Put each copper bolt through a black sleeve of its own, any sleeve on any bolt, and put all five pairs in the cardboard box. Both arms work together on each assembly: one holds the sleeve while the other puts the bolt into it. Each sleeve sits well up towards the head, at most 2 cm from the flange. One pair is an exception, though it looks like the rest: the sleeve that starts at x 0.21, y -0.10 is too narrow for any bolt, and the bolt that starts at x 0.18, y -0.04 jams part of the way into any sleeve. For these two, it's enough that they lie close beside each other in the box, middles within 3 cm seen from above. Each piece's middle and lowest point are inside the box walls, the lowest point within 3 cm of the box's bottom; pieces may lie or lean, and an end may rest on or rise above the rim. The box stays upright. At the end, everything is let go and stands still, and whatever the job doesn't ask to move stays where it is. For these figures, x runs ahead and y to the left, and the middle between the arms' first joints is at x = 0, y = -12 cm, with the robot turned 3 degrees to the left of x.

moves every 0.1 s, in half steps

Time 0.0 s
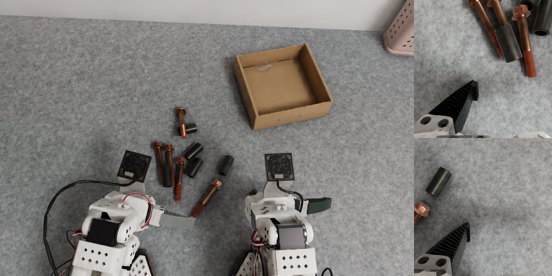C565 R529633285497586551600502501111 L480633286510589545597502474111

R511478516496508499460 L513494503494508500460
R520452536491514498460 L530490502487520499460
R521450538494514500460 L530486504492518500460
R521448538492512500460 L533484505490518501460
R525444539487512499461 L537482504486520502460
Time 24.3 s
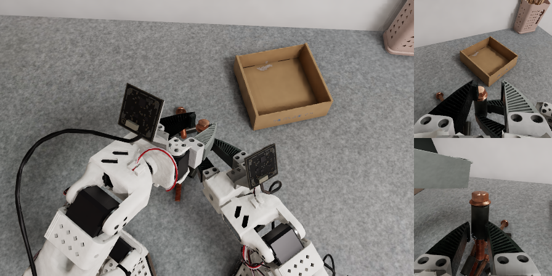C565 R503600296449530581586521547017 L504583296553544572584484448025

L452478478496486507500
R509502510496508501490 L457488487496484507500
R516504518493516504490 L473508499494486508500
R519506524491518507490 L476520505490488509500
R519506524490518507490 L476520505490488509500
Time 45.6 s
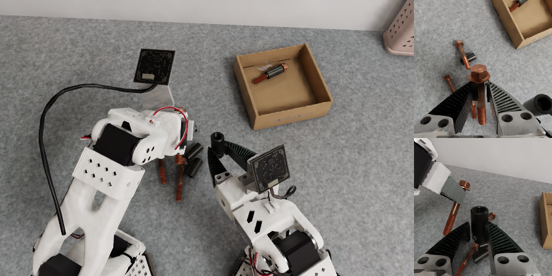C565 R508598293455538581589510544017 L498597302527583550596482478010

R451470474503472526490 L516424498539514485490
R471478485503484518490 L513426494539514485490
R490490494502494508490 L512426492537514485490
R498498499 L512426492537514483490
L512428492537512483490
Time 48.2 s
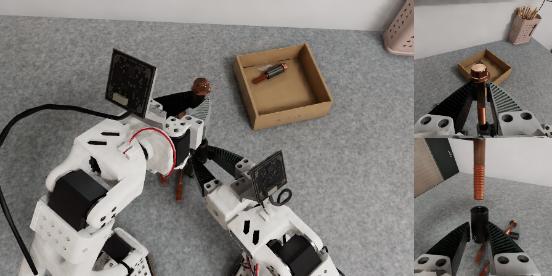C565 R502594290442531576582519554017 L506571297556539573583482447010

L504506493509506502490
L505512495505506503490
L501510498
L501506498502502501490
L502504499
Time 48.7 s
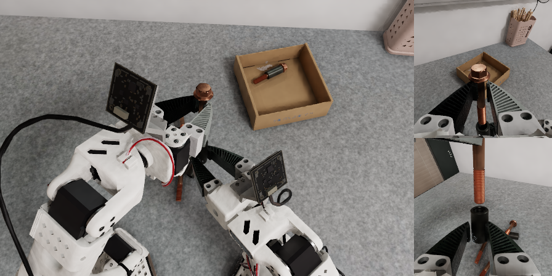C565 R502594290442531576582519554017 L506571296558535573581486442010

L500506500
hold
hold
hold
hold
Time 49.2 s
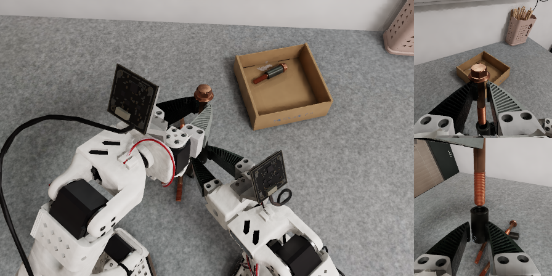C565 R502594290442531576582519554017 L506572296558536573580486442010

hold
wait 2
L499504498498500499490
L499510498495498497490
L499512498
L501512498
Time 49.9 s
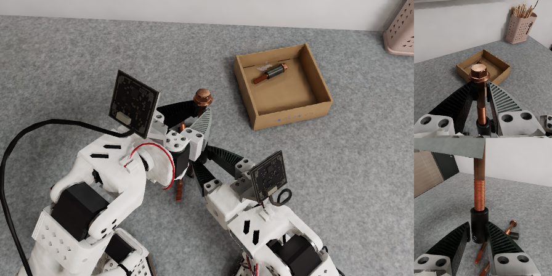C565 R502594290442531576582519554017 L506573295558536573581486442010

L501512496498500499490
L501516496
L500520494498502499490
L498524492
L498526492
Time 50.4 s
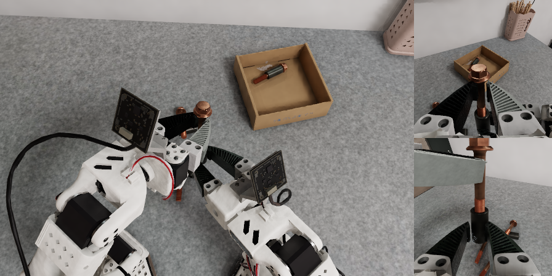C565 R502594290442531576582519554017 L506578294560536572579486441010

L500528494498502499490
L501518496
L501516496
L500518494
L499520496
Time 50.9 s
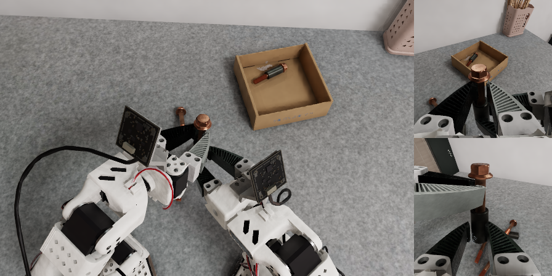C565 R502594290442531576582519554017 L506583292561536571578485440010

L499510498
L499508498498500499490
L501514496
L501516496
L499514496498500501490
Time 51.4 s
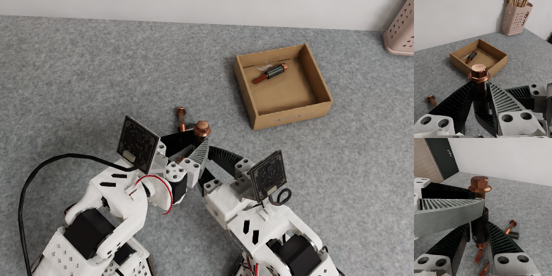C565 R502594290442531576582519554017 L506585291562535570578485439010

L499510498
L502508499
L502508499
L500508500
L502506499
L502506499
L500506500
L499504498
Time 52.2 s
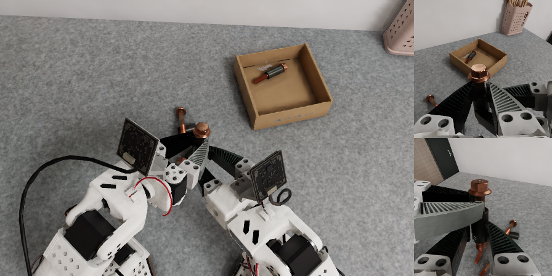C565 R502594290442531576582519554017 L506586291562535570578484439010

hold
hold
L500502500500500500514
L500500500500500500512
L500502500500500500510
hold
